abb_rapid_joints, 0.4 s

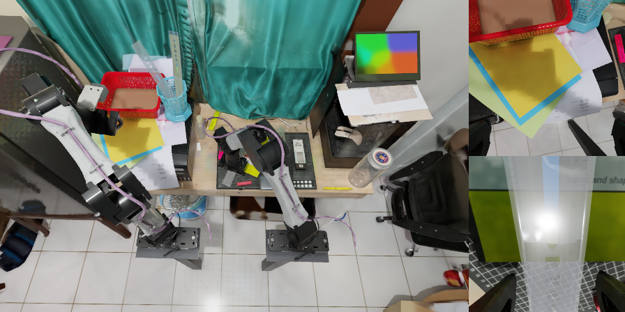R joints 35 139 80 -32 0 57, 318 7 27, -2 -1 -100, -36 -93 2, 58. L joints 43 89 100 -81 26 49, 286 390 433, 53 -10 -84, -18 -98 1, 89. Camera -154 3 1081, 46 0 -89, 2 -100 1
T_ROB_R: MoveAbsJ [35.4,139.1,80.1,-32.5,-0.2,56.6], vmax, fine, tool0;
T_ROB_R: g_MoveTo 58.0;
T_ROB_L: MoveAbsJ [43.5,89.1,100.1,-80.7,25.9,48.9], vmax, fine, tool0;
T_ROB_L: g_MoveTo 89.0;

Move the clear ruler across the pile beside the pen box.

T_ROB_R: MoveAbsJ [35.3,139.3,80.1,-31.3,-0.3,56.5], vmax, fine, tool0;
T_ROB_R: g_MoveTo 58.1;
T_ROB_L: g_MoveTo 89.2;
